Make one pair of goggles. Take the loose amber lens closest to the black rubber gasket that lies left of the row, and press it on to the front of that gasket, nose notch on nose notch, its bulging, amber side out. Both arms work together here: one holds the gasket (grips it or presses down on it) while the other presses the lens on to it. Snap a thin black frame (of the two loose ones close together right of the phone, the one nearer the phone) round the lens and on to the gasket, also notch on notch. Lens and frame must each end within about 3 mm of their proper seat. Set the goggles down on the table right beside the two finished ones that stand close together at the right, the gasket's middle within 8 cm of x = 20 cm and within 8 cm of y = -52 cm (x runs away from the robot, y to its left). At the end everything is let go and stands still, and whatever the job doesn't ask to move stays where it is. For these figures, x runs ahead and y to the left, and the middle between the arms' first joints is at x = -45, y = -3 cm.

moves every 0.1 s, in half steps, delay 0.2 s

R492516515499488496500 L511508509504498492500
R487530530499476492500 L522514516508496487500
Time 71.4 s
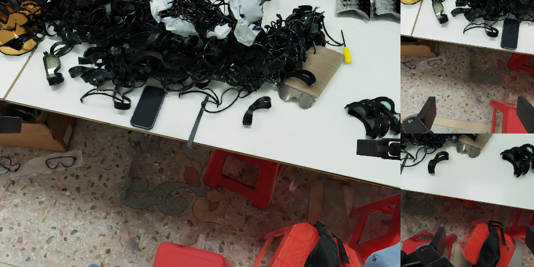C561 R591643327503588547600499496087 L410640336501587549600502495088

R470562563497450484500 L545528533516490472500
R462582582497434478500 L559536545521488463500
R452604603497418472500 L573546556524486452494
R449610606499414471500 L578546558525486447494
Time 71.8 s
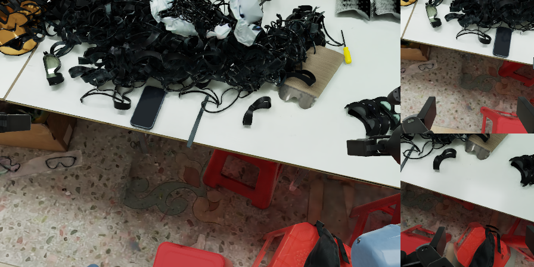C561 R587652337498589546597491522087 L417645341510582556599488499088

R446614611501412472495 L581548559521486444492
R448614610504412473495 L583548559520488445500
R448612610506410475479 L581548559517492444500
R448612608506410475484 L581550559516492442500
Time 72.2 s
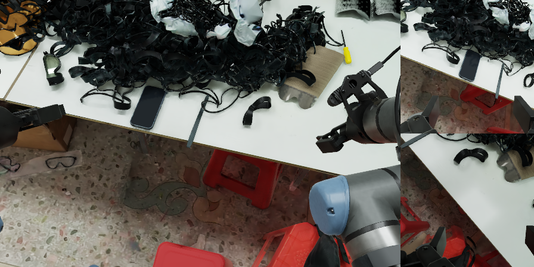C561 R578672356489589543569475568082 L431654351530566569590456504080

R448612610508410474469 L581550559514496441500
R448610610513412475484 L582550557514496441500
R449610612515410476470 L580550557512500441494
R446610611516410478484 L575546553509500444494
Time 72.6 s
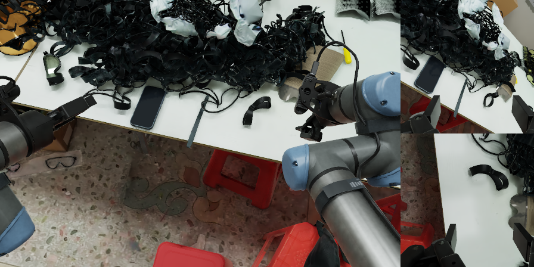C561 R568692376480590539516463592051 L445662362548545576568427501080

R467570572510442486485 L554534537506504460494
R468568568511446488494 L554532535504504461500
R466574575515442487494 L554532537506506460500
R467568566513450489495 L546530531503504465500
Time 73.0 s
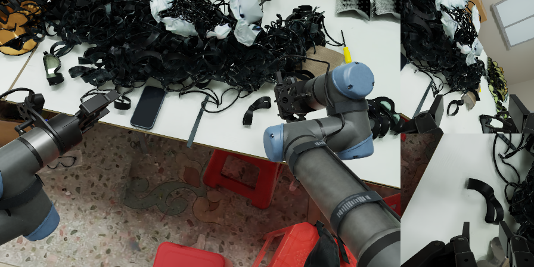C561 R561707391473589536474457586035 L456669370558526577545411496073

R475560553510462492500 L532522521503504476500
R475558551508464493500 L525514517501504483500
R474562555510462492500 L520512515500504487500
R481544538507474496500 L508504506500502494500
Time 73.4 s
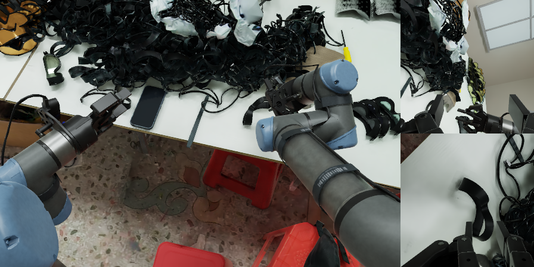C561 R555720403468589534446454570029 L463674375564513576527404494073

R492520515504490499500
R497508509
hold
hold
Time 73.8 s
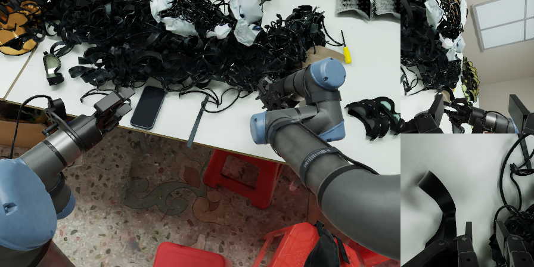C561 R553726408466588533437453562029 L464674376565511576525403494073

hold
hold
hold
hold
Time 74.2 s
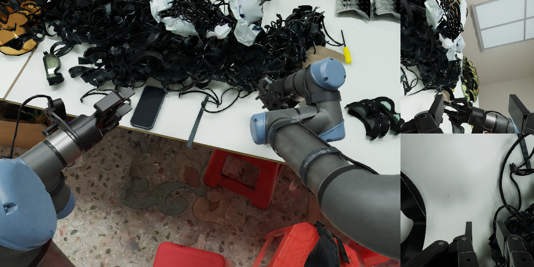C561 R553726408466588533437453562029 L464674376565511575525403493073

R509502491497502499500
R516504480497502497500
R535504459494506494505
R545502447494508494505
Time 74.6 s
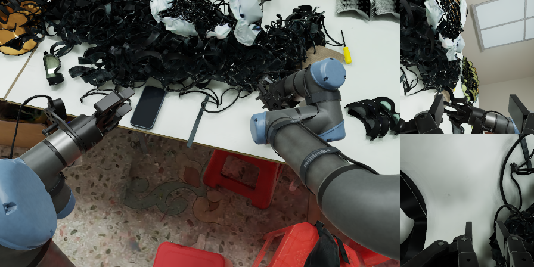C561 R554726407467589532437454563029 L464674376565511575525403493073

R555502437493510492506
R553502438493508492500
R543500452494506494500
R532500464494504496500
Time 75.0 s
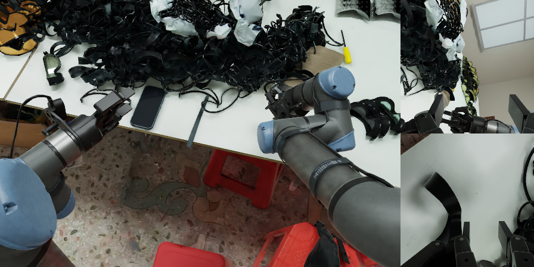C561 R563727397473592530438460568035 L464674376565511575524403493073

R515500482
R506498492
hold
hold
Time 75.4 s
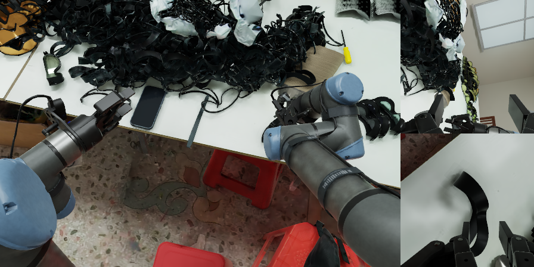C561 R567728392476593528439463570035 L464674376565511575524403493073

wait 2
R499504503
R497512503
R492528509
R489540512
R487550513
R486550515
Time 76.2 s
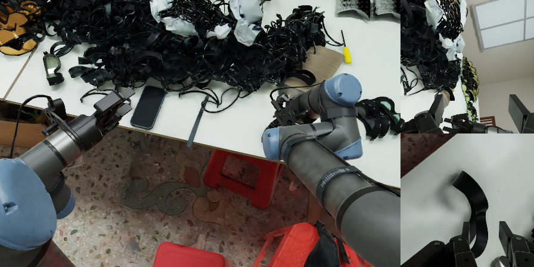C561 R566731394476593528439463570035 L464674376565511575524403493073

R487544513
R489538512
R494526506
R495518504
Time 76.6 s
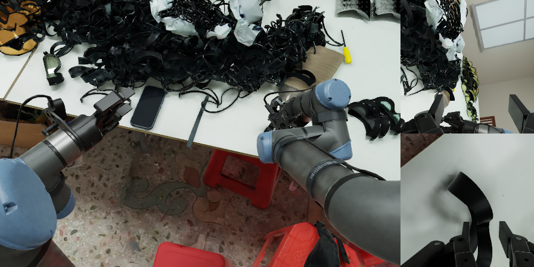C561 R564739396476593528439463570035 L464674376565511575524403493073

R498508501
R498506501
hold
hold
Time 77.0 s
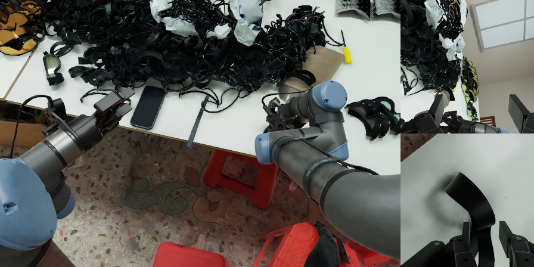C561 R564740396476593528439463570035 L464674376565511575524403493073

R500502500500502500464
R500502500500502500464
R499502498500502500465
R499502498500500500481
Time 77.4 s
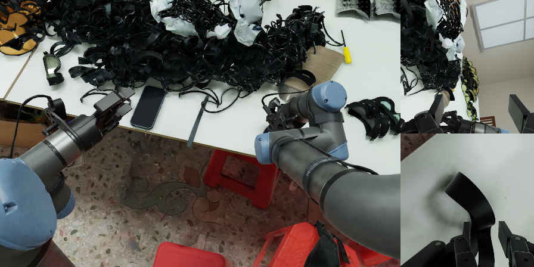C561 R564741397476593529439463570019 L464674376565511575524403493073

R499502498498500501486
R499502498498500501486
R499502498498500501486
hold
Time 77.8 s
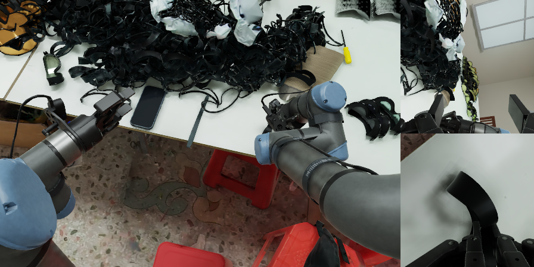C561 R564741397476593528439463570013 L464674376565511575524403493073

hold
R501486497 L515504499501500497500
R501470496 L531510498501500496500
R497438492500506500490 L561520499501502491500
R494414494498510501490 L580524499500502487500
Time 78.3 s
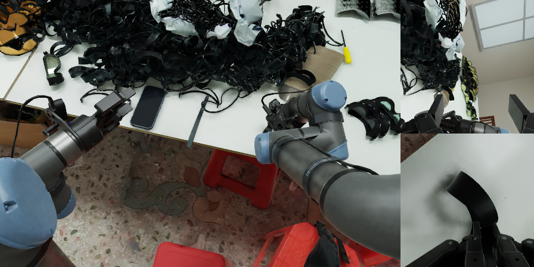C561 R564739396476593527439464571013 L467675376565510575523403493073

R481404494492536501490 L598530497501504485500
R473408494485556501490 L602532495501502483500
R456416496479586501490 L604534497501504483500
R451420498477600501490 L604532497501504483500
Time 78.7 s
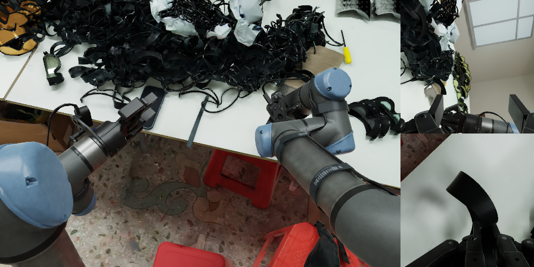C561 R561725394481595526454468583013 L483680375567504574515401492073

R442422498479612501490 L606532496501504485500
R445422499484614497490 L606532496501504485500
R445424499490614495490 L606532496501504483500
R445424499493614492490 L604532497501504483500
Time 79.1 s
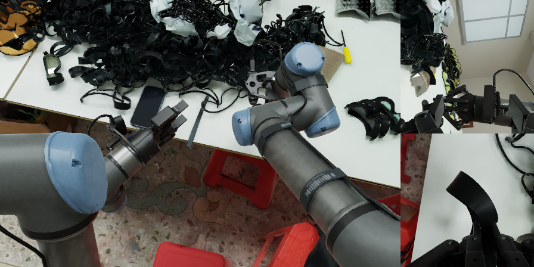C561 R552712393497598520516481597013 L502686374570496572504401491073

R446428497497608492490 L602532495499504484500
R449430498501604491490 L596530497499504485500
R461450498504580492490 L573524497501504489500
R471462501504558492490 L552518499501502491500
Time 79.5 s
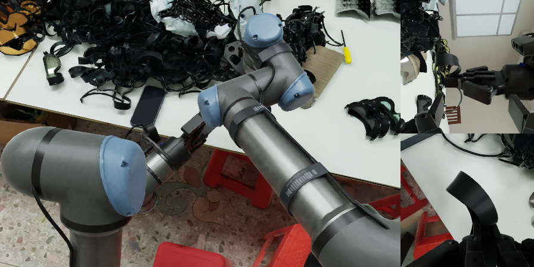C561 R542699393514598513574481565013 L521691373571489569494401491073

R487482500503526497490 L523508501
R494490502502512499490 L511502501
hold
R501496502
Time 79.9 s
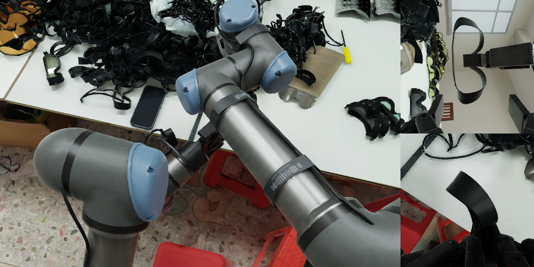C561 R538695392520597510587478544013 L528694373572486568490401490073

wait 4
L506500506
L512502511
L522502522498498501500
L529504530
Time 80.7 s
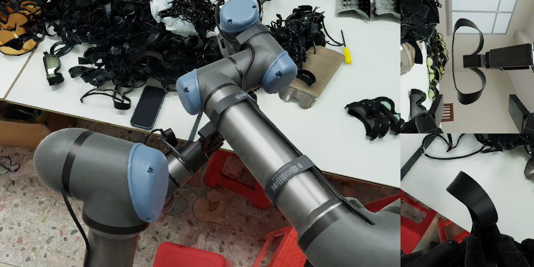C561 R538694393520597510587478544013 L528693374571486569490401490073

L536502539
L539502540
L535502535
L528500528
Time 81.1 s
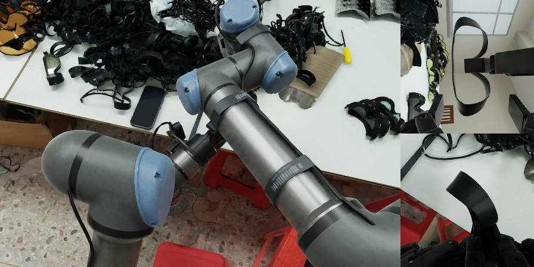C561 R538694393520597510587478544013 L534693380571487569490401491073

L518500517
L512502511
L504504505
L501504504
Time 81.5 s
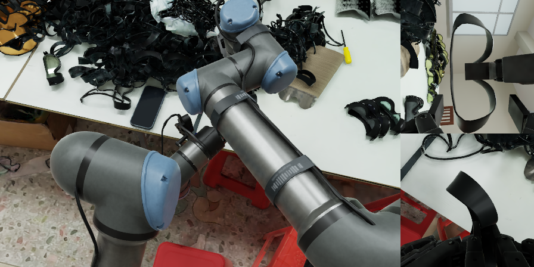C561 R538694393520597510587478544013 L538692384571487569490401491073

L501504502
L501504502
L501504502501500502460
L500504500501500502460
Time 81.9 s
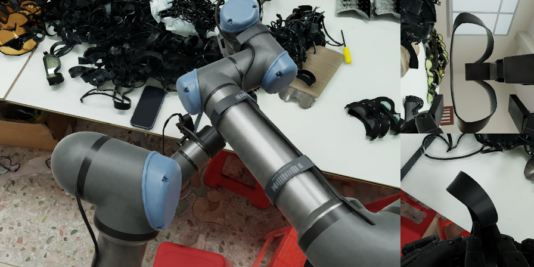C561 R538694393520597510587478544013 L539692384571487569490401491073

L500502500501500502460
L500502500498500501460
L500502500498500501460
L500502500498500501460
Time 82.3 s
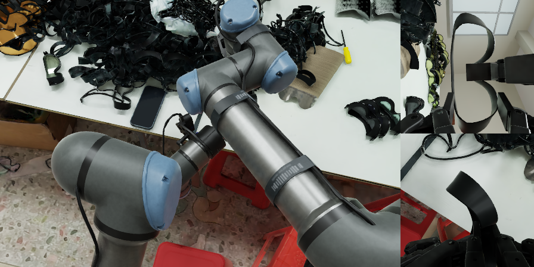C561 R539694393520597510587478544013 L539693384571487569491401491050

L500502500500500500460
hold
R500500500499498498521
R500500500499498498521
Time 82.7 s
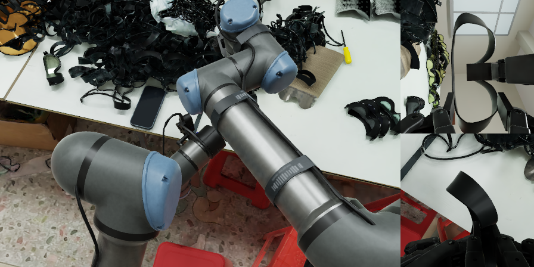C561 R539694393520597510587478544013 L539693384571487570491401491050

R500496500499500498521
R497494499500500500512
R493476498
R491460497
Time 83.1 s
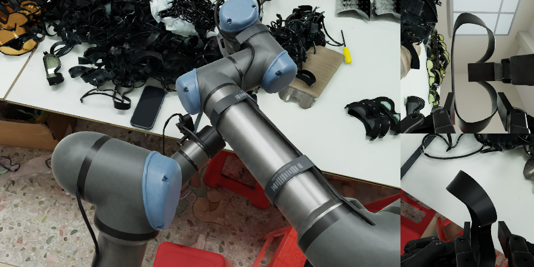C561 R539693393520597510587477544034 L539693384571487570491401491050

R496436499
R503426501502498499500
R537440515507488496500 L493498498501500497490
R567464530512480492500 L487496498
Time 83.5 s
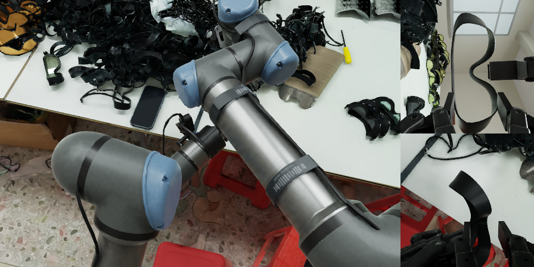C561 R538684392520597510587477544034 L539693384571487570491401491050

R607504549519470487500 L457484491506500485490
R625528557522466484500 L434474484511502477490
R626564555523462482500 L393460477519504462490
R611584549523464480500 L373456473521506457490
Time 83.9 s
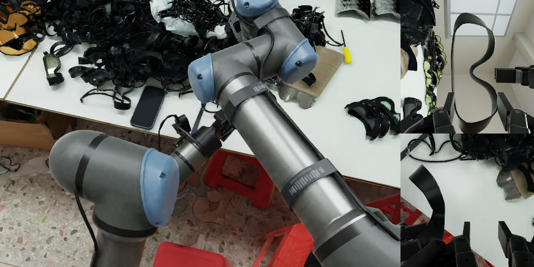C561 R554682400524594524577466555034 L532691383569480569483402488050

R586616537522466478494 L366456471523506454490
R572634533521466476494 L373458473522506459490
R560648528519468475493 L404468479517504469490
R559646531517470475500 L430476486512504479490
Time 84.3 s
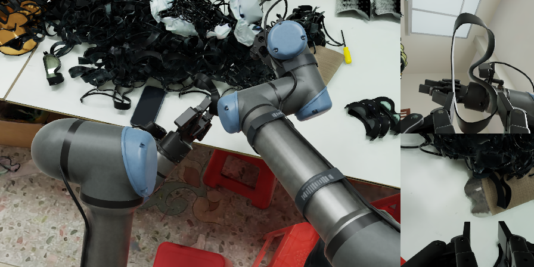C561 R571700408528585544558449563028 L509683378562452563457413476050

R552628535514476478500 L470488491505502490490
R545612540511480484500 L487494498
R531576536507488489500
R522554527504492492500
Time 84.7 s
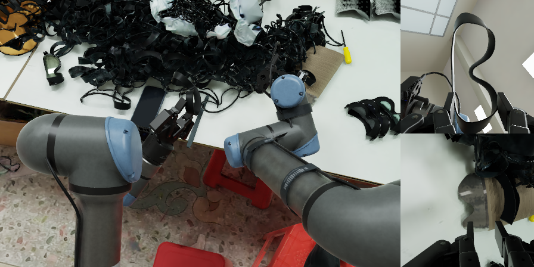C561 R580723415531576557539435565026 L500680376558444559449419472050

R509522514
R506510506
hold
hold
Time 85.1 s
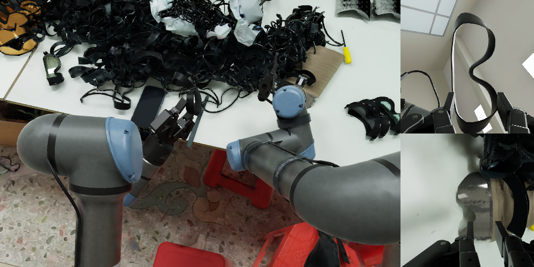C561 R583729418531574559535433566026 L500680376558444559449419472050

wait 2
R503508503
R504512507
R507520515
R508524518
R511528521
R511528520
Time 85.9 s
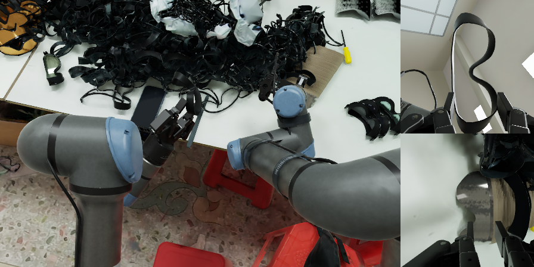C561 R584732420531574559535433566026 L500680376558444559449419472050

R508524518
R507520515
R506514511
R504510507
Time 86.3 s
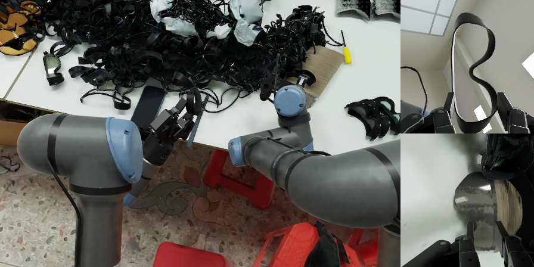C561 R586736423531574559535433566026 L500680377558444559449419472050

R501506504
hold
hold
hold
